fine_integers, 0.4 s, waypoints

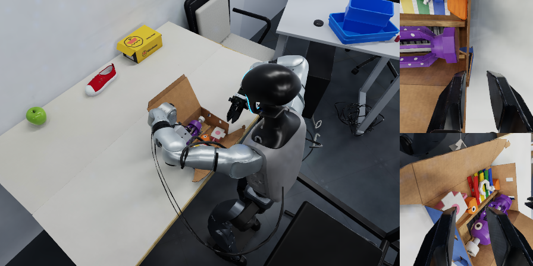R 190 -100 104, -8 76 -64, 29 63 72, 29. L 311 130 102, 4 1 -100, -4 100 1, 22. Camera -145 516 958, 37 -46 -81, -78 -63 0
19049,-9966,10430,-3495,-26615,-12214,2943,31141,13043,10194,-652,31004,215,2179

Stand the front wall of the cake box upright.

13921,-6171,7810,-8574,-23628,-17348,2968,31138,13049,10194,-651,31005,215,2200
